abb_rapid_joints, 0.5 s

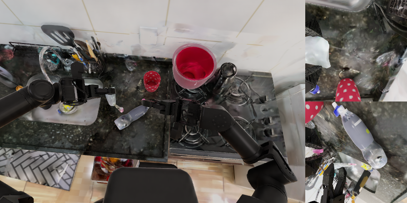R joints -33 -43 44 -111 71 -41 22, 424 35 270, 31 79 -53, -38 62 69, 15. L joints -86 69 -106 -101 138 30 21, 473 212 211, 34 -46 -82, 8 -85 52, 55. Camera 153 8 1036, 34 -2 -94, 7 -100 4
T_ROB_R: MoveAbsJ [-33.4,-42.9,44.4,-111.2,70.8,-40.6,22.4], vmax, fine, tool0;
T_ROB_R: g_MoveTo 14.6;
T_ROB_L: MoveAbsJ [-86.3,69.4,-105.5,-101.3,138.2,29.6,20.9], vmax, fine, tool0;
T_ROB_L: g_MoveTo 55.1;

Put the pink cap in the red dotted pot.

T_ROB_R: MoveAbsJ [-77.9,-13.6,64.0,-61.0,68.0,-74.2,36.3], vmax, fine, tool0;
T_ROB_R: g_MoveTo 0.0;
T_ROB_L: MoveAbsJ [-90.0,51.7,-105.2,-75.1,101.2,63.9,4.1], vmax, fine, tool0;
T_ROB_L: g_MoveTo 14.9;
